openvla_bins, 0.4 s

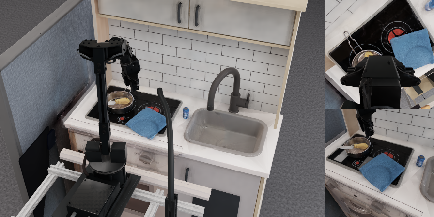R -100 -75 1442, 12 72 68, 53 53 -66, 32. Camera 930, 0 -78 -62

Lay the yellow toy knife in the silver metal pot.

127 127 128 128 128 128 166
